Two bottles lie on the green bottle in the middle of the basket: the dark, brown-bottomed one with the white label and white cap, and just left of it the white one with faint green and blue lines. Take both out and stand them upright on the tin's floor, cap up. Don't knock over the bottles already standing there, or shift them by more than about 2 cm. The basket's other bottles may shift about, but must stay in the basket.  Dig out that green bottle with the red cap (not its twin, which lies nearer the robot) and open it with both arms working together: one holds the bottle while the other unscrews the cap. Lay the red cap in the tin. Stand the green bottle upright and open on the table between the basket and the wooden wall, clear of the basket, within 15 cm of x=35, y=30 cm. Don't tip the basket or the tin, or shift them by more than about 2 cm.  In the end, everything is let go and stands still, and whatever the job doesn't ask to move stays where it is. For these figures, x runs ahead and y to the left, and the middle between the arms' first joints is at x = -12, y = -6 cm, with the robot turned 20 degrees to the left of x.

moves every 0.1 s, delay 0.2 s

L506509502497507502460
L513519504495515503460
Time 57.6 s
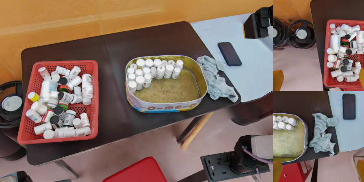C558 R593583350493589546599499517094 L418581320493587548599499516085

L518526506493521505470
L519527508493525506490
L519525509494526506495
L518525510494526507500
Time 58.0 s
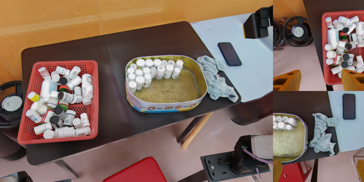C558 R593583350493589546599499517094 L423588320498591542600502501046

L518527510494526506500
L518527510493527506500
L518527509493527507500
L518528509493527507500
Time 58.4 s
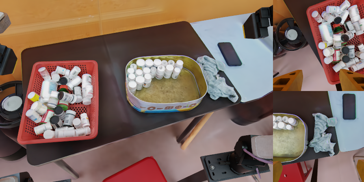C558 R593583350493589546599499517094 L429597322504594535597505475046

L518528508493527507500
L517528507493526506500
L518528508493526506500
L518529507493526506500
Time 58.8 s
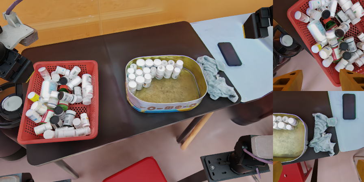C558 R593583350493589546599499517094 L435606325507596526586507450046

L518529507493526506500
L518529506492526506500
L518529506492527506500
L518529505492527506500
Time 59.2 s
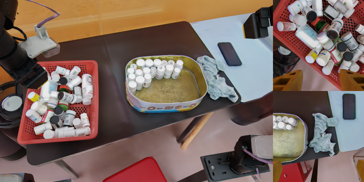C558 R593583350493589546599499517094 L441615327507598516570507429046

L511520502494519504500
L510518502494517504500
L509516501494516504500
L512518501494517504500
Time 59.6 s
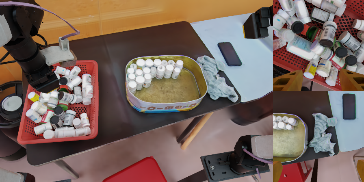C558 R593583350493589546599499517094 L445623329505600508551504414046

L508513499495513503500
L506510499496511502500
L505509498496509502500
L506511497495509502500
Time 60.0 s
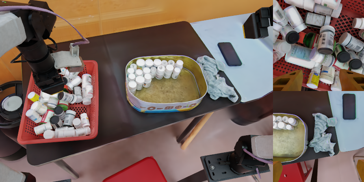C558 R593583350493589546599499517094 L448627331503600506540504409046

L506511497494509502500
L506510497494509502500
L506510497495509502500
L506508498495508502500
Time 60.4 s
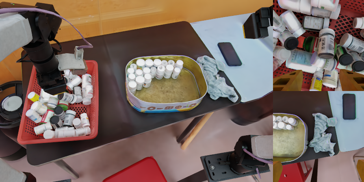C558 R593583350493589546599499517094 L449630331502600502533501406046

L504505498497506501500
L502503497497504501500
L501500497498503501500
L501500496497502501500
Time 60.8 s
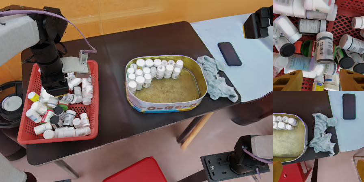C558 R593583350493589546599499517094 L450632332501600501529501404046

L501500496497502501500
L501500496497502500500
L501500496497501500500
L501499497
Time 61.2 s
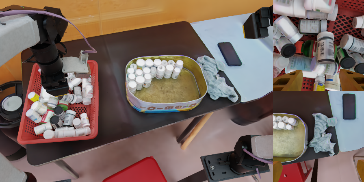C558 R593583350493589546599499517094 L450632332500600500528500404046

L501499498
L501499499
hold
hold
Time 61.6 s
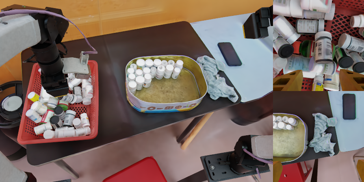C558 R593583350493589546599499517094 L451632331500600498527499404046

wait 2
L501511498
L502521497
L503528495
L502522497
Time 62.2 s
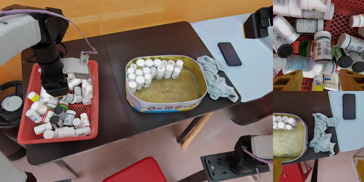C558 R593583350493589546599499517094 L451634330500600498527498404046

L502518502
L501517504
L501519501
L500518500
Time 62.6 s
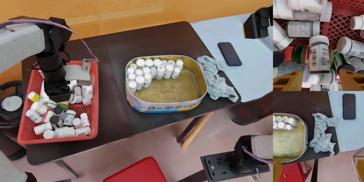C558 R593583350493589546599499517094 L451640329500600498526498404046

L500516500
L501514501
L500514499
L500515499
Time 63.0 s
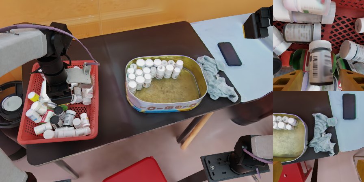C558 R593583350493589546599499517094 L451643330500600498526498404046

L500512499
L500509499
L500506499
L500505498
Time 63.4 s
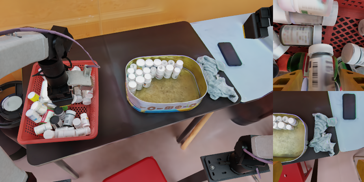C558 R593583350493589546599499517094 L451645330500600498526498404046

L500505497
L500505497
L500504498
L500502499
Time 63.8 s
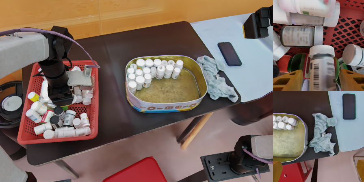C558 R593583350493589546599499517094 L451646329500600498526498404046

hold
hold
hold
hold
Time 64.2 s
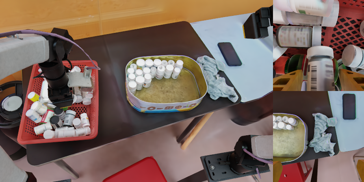C558 R593583350493589546599499517094 L451647329500600498527498404046

R486505500502493503460 L500499500500500500468
R473510500503485506460 L500499500500500500468
R460513500505478510474 L500499500500500500483
R454510502508474512495 L500499500500500500486
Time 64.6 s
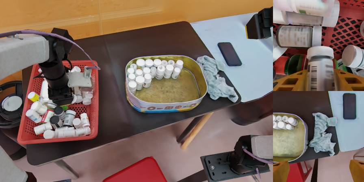C558 R591586350491589544598500520055 L451647329500600498527498404028

R452507504510474513500 L500484500500500500486
R451506505511473513500 L500469500500500500486
R463500506510480510500 L500469501
R464500506510480510500 L504460502502500497490
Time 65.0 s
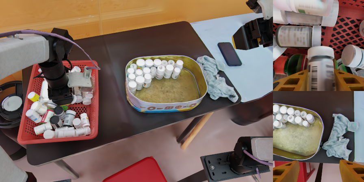C558 R579593349472586542590509542050 L451645329500600497527497404028

R462500505510479511500 L506456499502500495490
R467500503508481510500 L506460499502500496490
R463501502508479511500 L513463502505499490490
R459502503509477512500 L520468503505499485490
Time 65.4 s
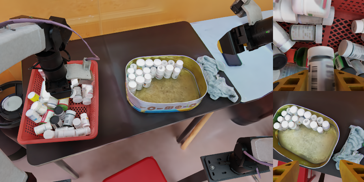C558 R570596350458581540580514558050 L453635331503600499527499404028

R452507501509474513500 L527473506507499480490
R450508501509473514500 L531475510509499477490
R450508503509472515500 L533479512511498475490
R450507503510472515500 L534483514512498474490
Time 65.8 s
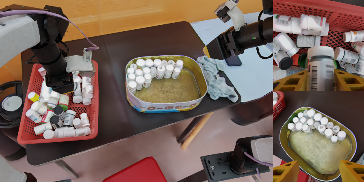C558 R558600350443575533565517574050 L459629331518598502527497404028

R450507502510472515500 L533487515511498474490
R450506501510472516500 L533488517511497474490
R450506501510471516500 L533486519513497473490
R451506500509471516500 L534484520514497473490
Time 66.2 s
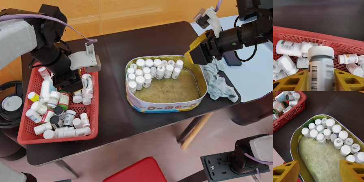C558 R545605351428566521542519589050 L468628333539591509529496404028

R451506498509471516500 L534481521515498473490
R452506496509472517500 L535479523515498472490
R452504496510472517500 L535479522515498472490
R453503497510472517500 L536478522516498472490
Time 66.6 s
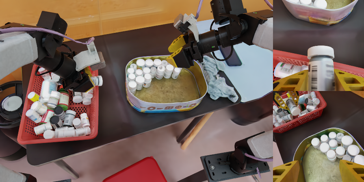C558 R531611351418557503516518597050 L477629336559579517532496405028

R466496499508479514500 L527477519514499479490
R469492500508480514500 L526474519515500480490
R471490499508481514500 L524473518515500481490
R470494498506481514500 L524477515514500482490
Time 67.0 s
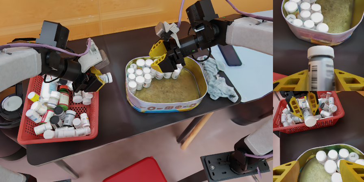C558 R520616351414549488494513599050 L484629339572565524535495407028

R478496495504486511500 L519478512512501486490
R482496495503488509500 L517476513512501487490
R483493496503489509500 L514478513511500489490
R482494497502488509500 L514482510510500490490
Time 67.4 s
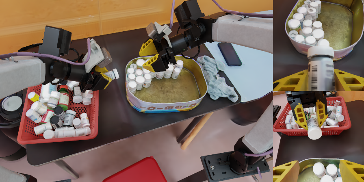C558 R513617351412544479480507598050 L489628341580554528536496407028

R484497496500489507500 L513484509509501491490
R487497495499490506500 L512485509509501491490
R489497494499491506500 L510486509509501492490
R489497493499491506500 L510489508508501492490
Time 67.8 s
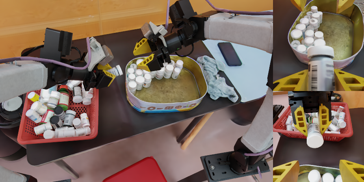C558 R508618352413540473471502596050 L492625343583546532537497407028

R489497493498492506500 L510491507507501493490
R491497494497493505500 L508491506506501494490
R494495494497495504500 L507491506506501496490
R496494495497496504500 L505491505506501497490
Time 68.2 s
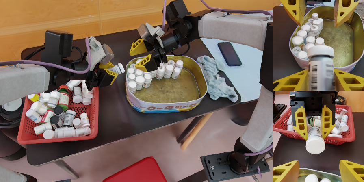C558 R506619352413539470467500594050 L493625343585541533537497407028

R496494495497497503500 L504492504505502498490
R496494495496497503500 L504494503505502498490
R496494495496497503500 L504494503505502498490
R497496496497497503500 L503495503504501499490
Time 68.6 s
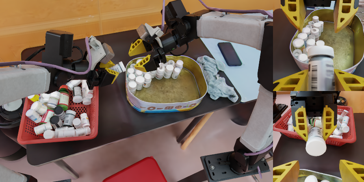C558 R506618352413538469466500594050 L494624344586540533537497407028

R498498497497498502500 L502496502503501499490
R500500498 L501498501
hold
hold
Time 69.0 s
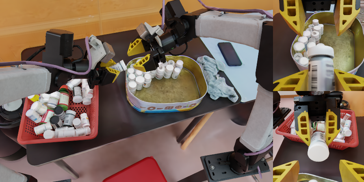C558 R505617351413535465464502593050 L495623344586537534536500407028

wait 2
R494503499
R490504497
R487506496501501500500
R488508496
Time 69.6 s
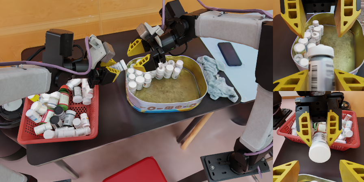C558 R503617350413534464462501593050 L495623344587537534536500407028

R491510498500503499500
R493509500500504499500
R493508500501504499500
R493508500501504499500
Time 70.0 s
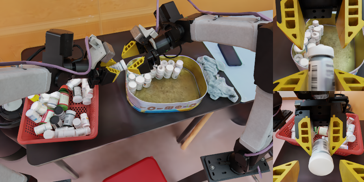C558 R500618348413533464462501593050 L495623344587537534536500407028

R494506501502503498500
R497505502502503498500
R499505504502504498500
R500505504502504498500
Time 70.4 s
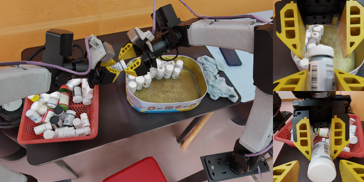C558 R498619347413532463462501592050 L495623344587537534536500407028

R501505503502504497500
R501506503502503497500
R501504502501503498500
hold
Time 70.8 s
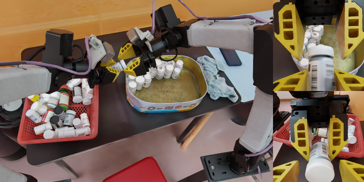C558 R498620348412533465464502593050 L495623344587537534536500407028

hold
R500495500
R500494500
R500494499
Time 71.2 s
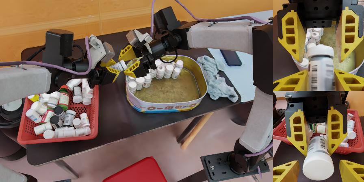C558 R498622348412534467466502594050 L495623344587537533536500407028

R500496499
R500498499
hold
R501500500500499500467
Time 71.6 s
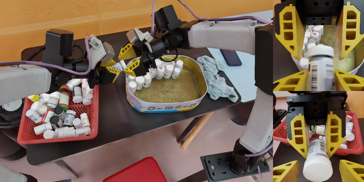C558 R498620348412534467466501594050 L495623344587537533536500407028

R501500500500499500467
R500500500500499500483
R500500500500500500486
R500500500500500500486
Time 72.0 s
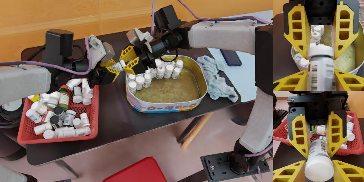C558 R498620348412534467465501594032 L495623345586537534536500407028

R500500500500500500486
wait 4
L500500500500500500514
L500499500500500500513
L500500500500500500510
hold
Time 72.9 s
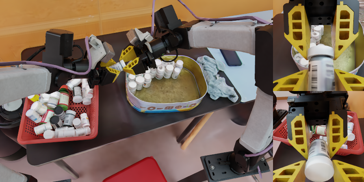C558 R498620348412534467465501594032 L495623344586537534536500407040

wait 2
R514497505499503498490 L490496496500499501500
R527494509498506495490 L480492492499498501500
R535494510495511491490 L473493489496495504500
R539496510493516487490 L469492488494491507500
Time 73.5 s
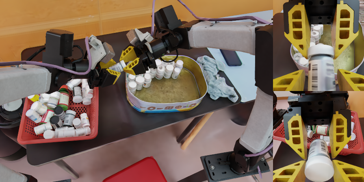C558 R500620348412535467466503594032 L494624344586539533536498407040

R536503505491519485490 L472497486492489509500
R533510502488520482490 L473504487490487511500
R531513503487522481490 L471509490489486513500
R531513506487523481490 L470511491488485513500
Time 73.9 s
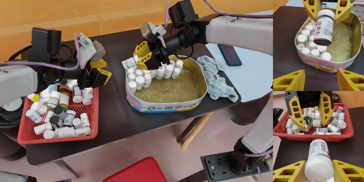C558 R512617350413545481484511598032 L485621340580546537545494411040

R532513506486524481490 L470510492488484514500
R533513507486524481490 L471507493489484514500
R533514506486524481490 L471503495489483513500
R533515505487524481490 L470501496490483513500
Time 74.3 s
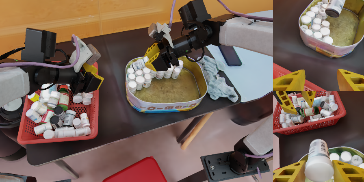C558 R519618351417556492504520598032 L480625336571559539555489417040

R534515504487525481490 L470500497490482513500
R534514504487525481490 L470501496490482513500
R535514504487525481490 L470500495490482513500
R536514504487525481490 L470501495490482513500
